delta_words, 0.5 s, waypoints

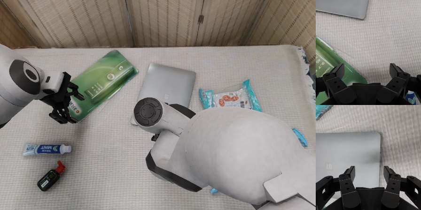R -8 787 275, 9 97 25, -25 26 -93, 54. L -313 740 316, 40 91 -10, -10 -6 -99, 85. Camera 863, -3 91 41, 100 3 0

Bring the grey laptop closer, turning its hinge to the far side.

R left 5 down 14 away 5 tipaway 2 tipleft 1 close 1 L right 64 away 41 tipnear 4 tipright 2 open 1
